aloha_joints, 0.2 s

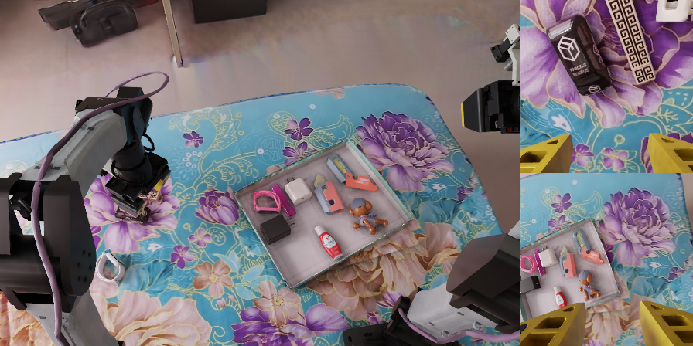R joints -40 85 106 -93 -26 -33, 255 -370 319, 50 15 -85, 0 -99 -17, 36. L joints -11 108 82 -66 0 -63, 330 180 78, -4 0 -100, 78 -62 -4, 50. Camera -81 19 808, 51 -8 -86, -15 -99 0
[-0.200, 1.885, 1.430, -1.158, 0.006, -1.100, 0.53, -0.697, 1.479, 1.857, -1.620, -0.451, -0.576, 0.38]

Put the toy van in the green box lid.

[-0.109, 1.862, 1.418, -1.143, -0.001, -1.026, 0.55, -0.697, 1.479, 1.857, -1.620, -0.451, -0.576, 0.38]
